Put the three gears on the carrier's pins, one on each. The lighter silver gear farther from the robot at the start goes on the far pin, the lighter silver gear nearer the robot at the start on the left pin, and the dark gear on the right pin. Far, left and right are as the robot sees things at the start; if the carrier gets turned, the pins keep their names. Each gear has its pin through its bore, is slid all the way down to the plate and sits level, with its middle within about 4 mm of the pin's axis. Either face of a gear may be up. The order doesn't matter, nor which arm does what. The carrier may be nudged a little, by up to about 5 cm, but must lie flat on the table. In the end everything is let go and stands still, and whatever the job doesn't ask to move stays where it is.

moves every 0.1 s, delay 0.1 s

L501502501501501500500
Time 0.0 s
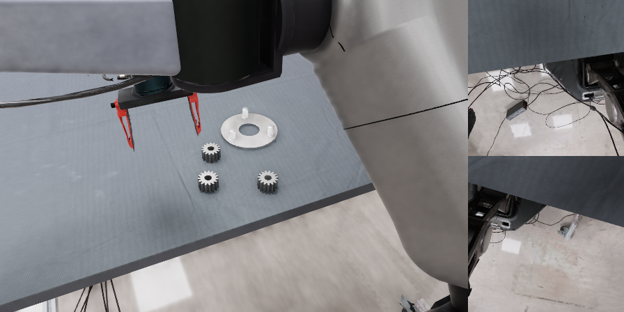C542 R590606416512594469578510561098 L471604371512598485597492522098

L504507504503504498500
L508513509505508496500
L513520511507512494500
L518525513509515492500
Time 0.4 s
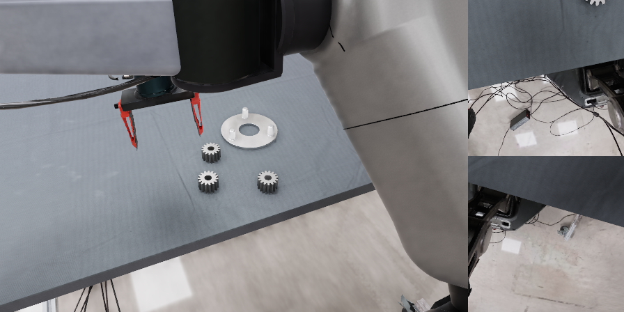C542 R590606416512594469578510561098 L472606374513599491598488514098

L523529512510518491500
L527532512512520491500
L532533510514522490500
L535532508515523490500
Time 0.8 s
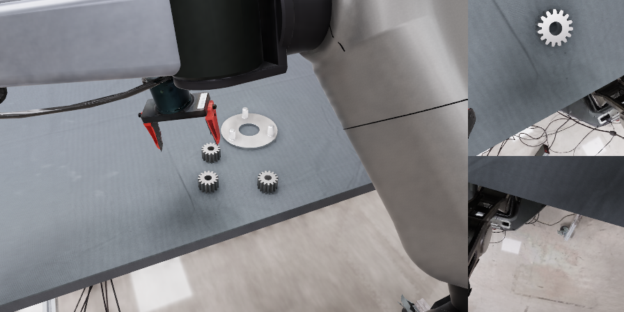C542 R590606416512594469578510561098 L480616382522597506596479483098

L537530505516522491500
L539528502517522491500
L540525498517522492500
L539521496516520493500
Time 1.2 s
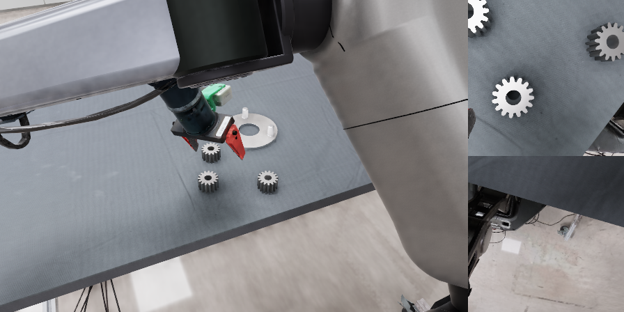C542 R590606416512594469578510561098 L493626387537590522582480446098

L538517494516518494500
L535513493516516495500
L531510491513513496500
L526507491511510497500
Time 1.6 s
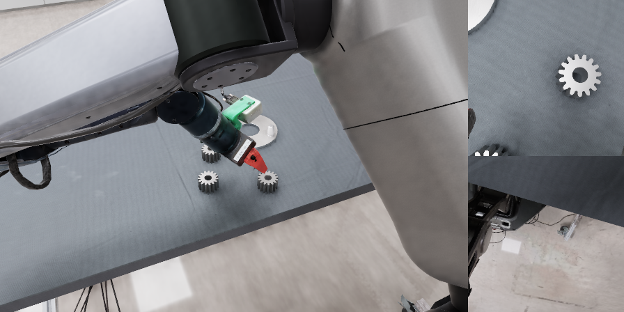C542 R590606416512594469578510561098 L505630388549581534564493424098

L520504492508507497500
L513503493504504498500
L506503496
L503502498
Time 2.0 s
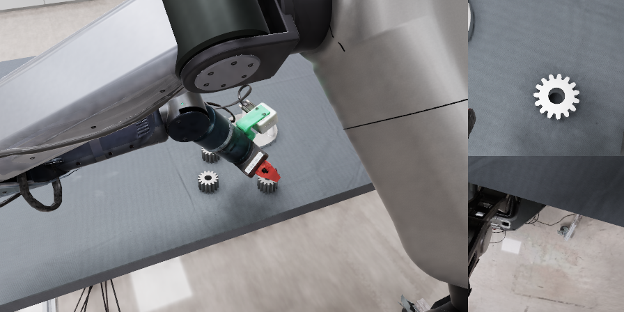C542 R590606416512594469578510561098 L511631386554576537557500418098

L501501499
hold
hold
hold
hold
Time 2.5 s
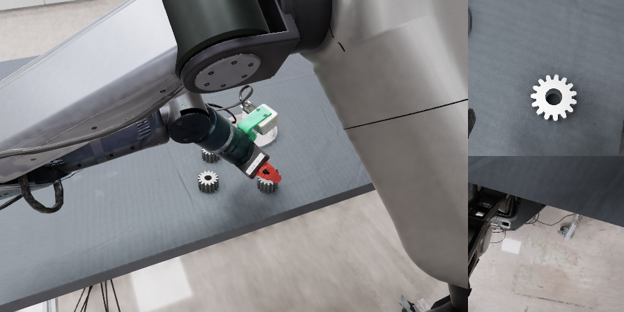C542 R590606416512594469578510561098 L512632386554576537557500418098

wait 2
L503510504
L510531512
L519548517
L522542512
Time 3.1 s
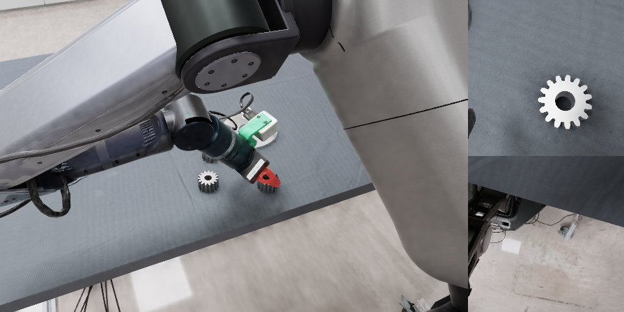C542 R590606416512594469578510561098 L513640390553576538558501418098

L518520504
L511504499
L504499500
hold
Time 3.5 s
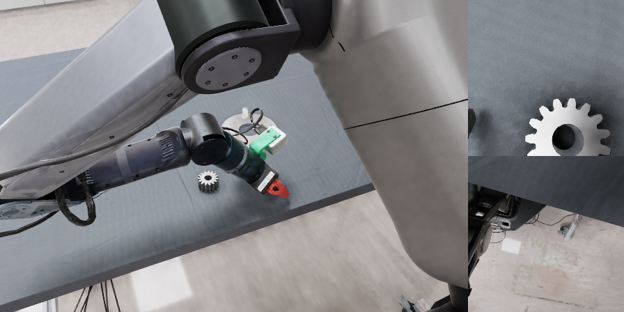C542 R590606416512594469578510561098 L518648392554576537557500418098

hold
hold
L500500500500501500460
L500500500500501500460
L500499500500500500460
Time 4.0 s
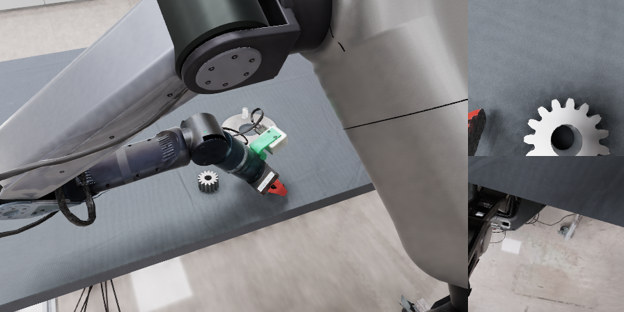C542 R590606416512594469578510561098 L518648391554576537557500418076

L500499500500500500460
L499500500500500500460
L499501500500500500460
L499500500500500500460
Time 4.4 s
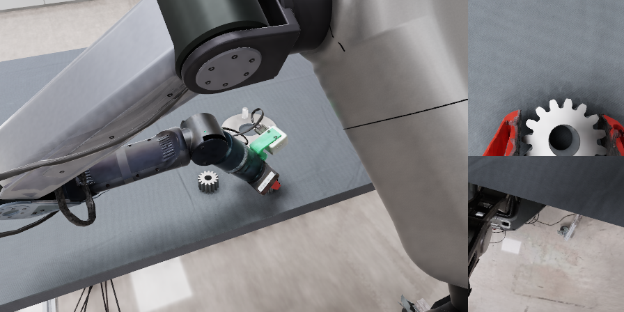C542 R590606416512594469578510561098 L518648391554576537556500417042

L501499500500500500460
L501488500
L500477500
L501463508
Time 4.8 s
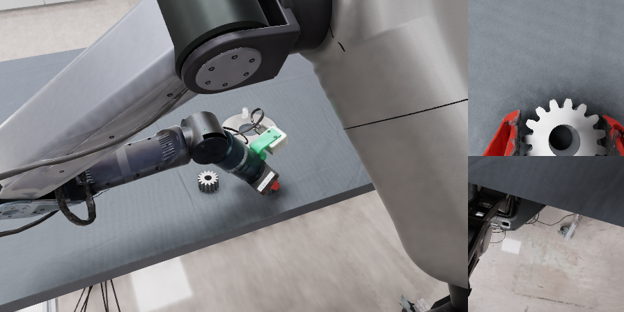C542 R590606416512594469578510561098 L517646390553577536557499418042

L501457516
L500470516504501500490
L501484512504501499490
L501495504
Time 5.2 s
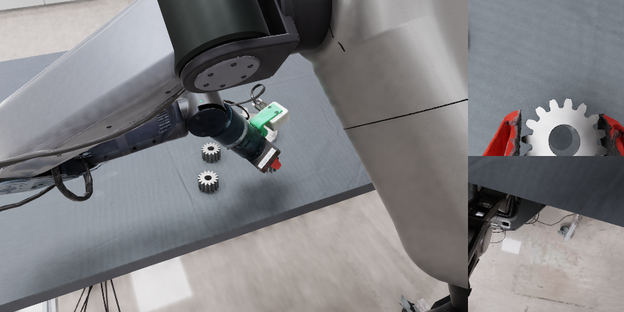C542 R590606416512594469578510561098 L517635393553576536557499418042

L502497502
L501497501
L501497501
L501498501
L501498501
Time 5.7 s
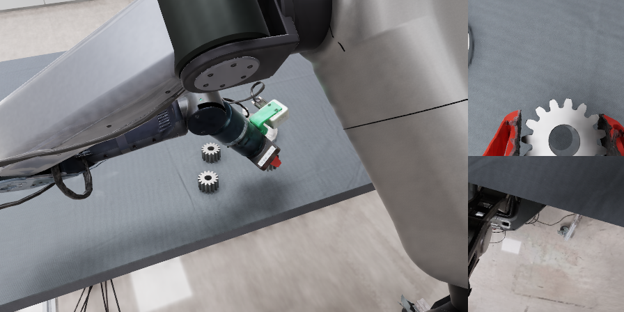C542 R590606416512594469578510561098 L517635394554576537557500418042

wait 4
L500501505500499501490
L500505520499493502490
L500509541499486502490
L503507559501481502490
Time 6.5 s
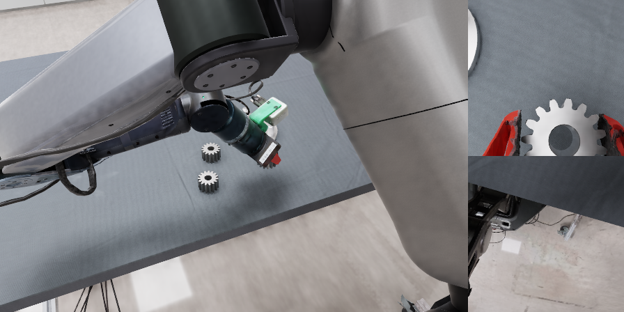C542 R590606416512594469578510561098 L517636398550577539563498423042

L506501569502478502490
L512494570503478501490
L515488566505480499490
L516484555506485499490
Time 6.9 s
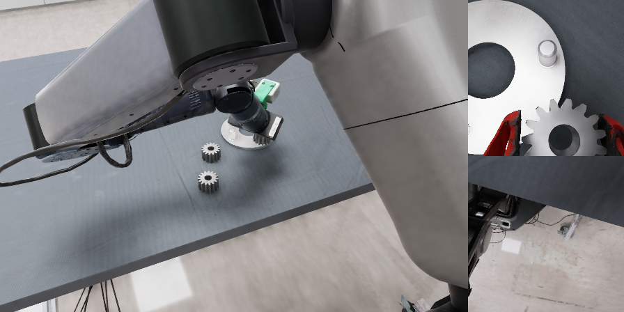C542 R590606416512594469578510561098 L517638422533579552586499449042

L511487536504491500490
L507492518503497500490
L502497507
L499500503
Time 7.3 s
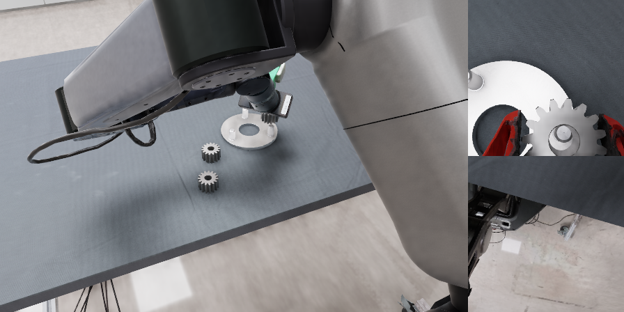C542 R590606416512594469578510561098 L521634434528576559591499458042

L498500502
L498500502
L499500502
hold
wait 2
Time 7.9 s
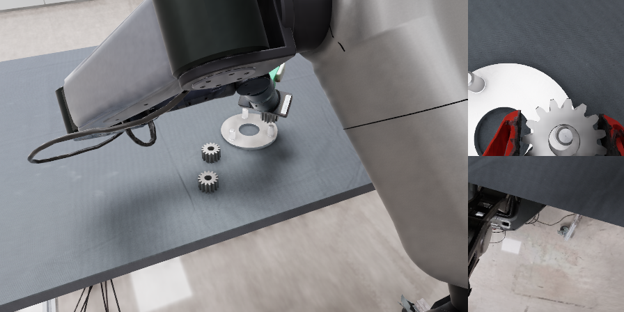C542 R590606416512594469578510561098 L520634434527576560591500459042

hold
L499502499
L500503499
L500504498
L500504497
L500503497
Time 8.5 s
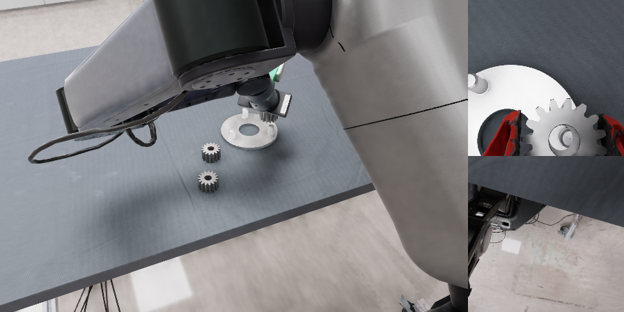C542 R590606416512594469578510561098 L520634435527575560591501459042

L501503497
L501504498
L501504498
L502504497
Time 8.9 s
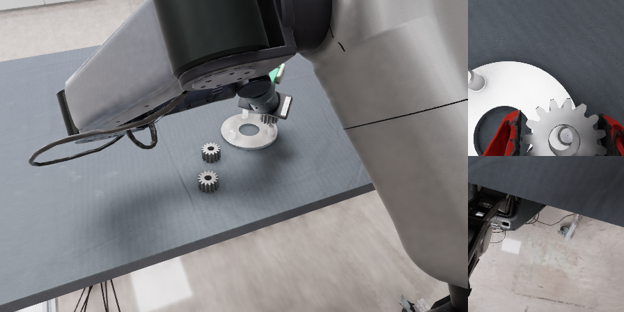C542 R590606416512594469578510561098 L520635434526576560591500459042

L503504497
L503504498
L503503498
L504503498
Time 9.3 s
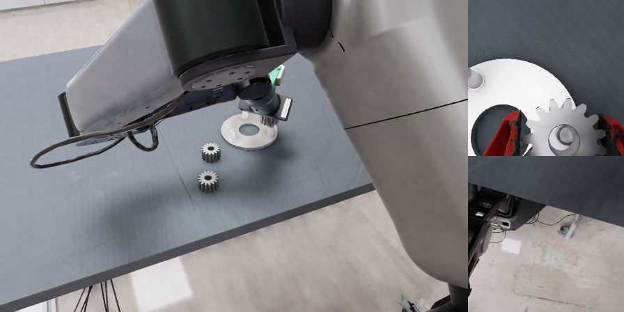C542 R590606416512594469578510561098 L520636434526576560591501459042

L503502498
L503502498
L502501498
L502501498
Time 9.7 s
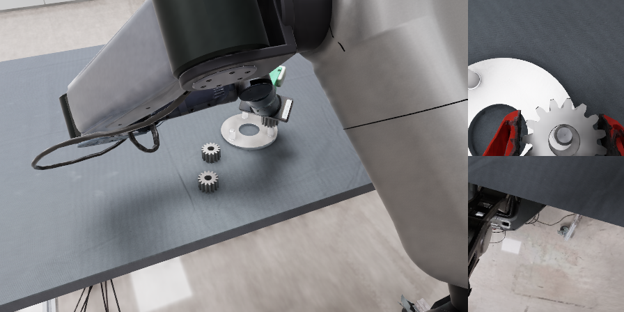C542 R590606416512594469578510561098 L521637434526576560591500459042

L502501498
L502501498
L501501499
hold
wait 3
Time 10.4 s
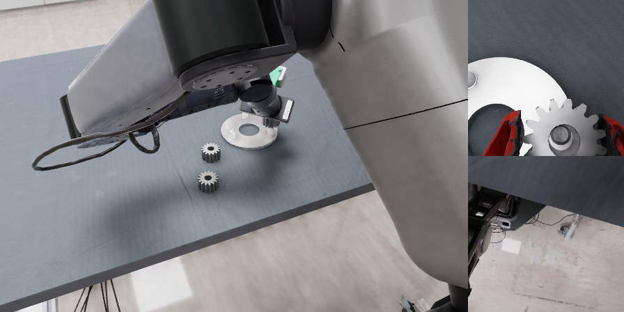C542 R590606416512594469578510561098 L521637433527576560591500459042

hold
L498501499
L497501498
L497501498
L498501499
L500502500
L503504500
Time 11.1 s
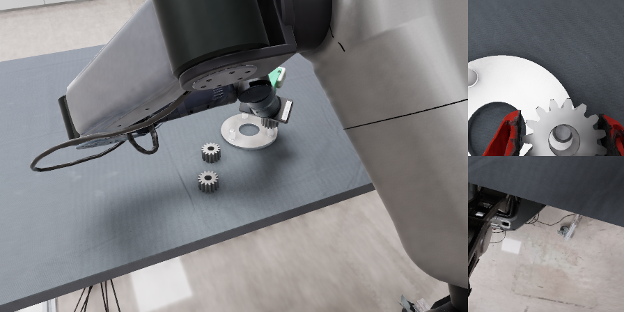C542 R590606416512594469578510561098 L521637433527576560591500459042

L502505500
L502504500
L502504500
L501505500
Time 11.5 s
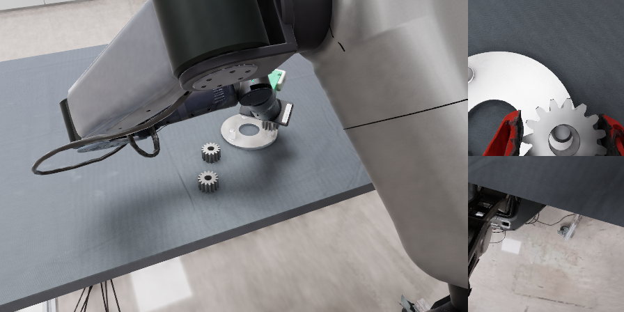C542 R590606416512594469578510561098 L521639433527576560591500459042

L501506500
L501507499
L500507499
L500507499
